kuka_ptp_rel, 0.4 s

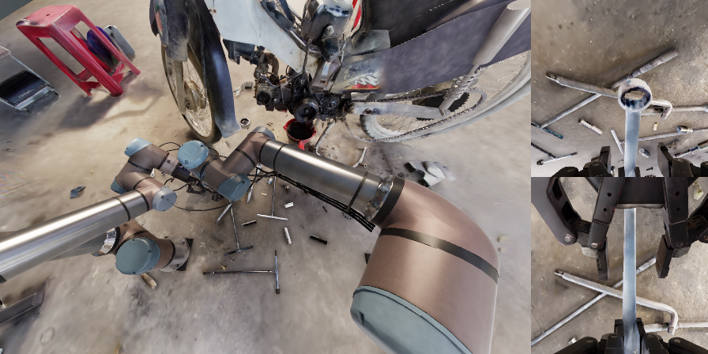R joints 148 -54 67 -104 -90 164, 270 218 162, 0 -1 -100, 97 -26 0, 14. L joints 65 -101 143 -143 -133 75, 291 284 164, -17 -69 -71, 97 -24 1, 50. Camera 72 -2 782, 41 8 -91, 8 -100 -6

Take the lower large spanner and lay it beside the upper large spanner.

R: GRIP(0.0)
L: PTP_REL {A1 -0.03, A2 -0.01, A3 -0.07, A4 0.07, A5 0.16, A6 -0.30}
L: GRIP(50.9)
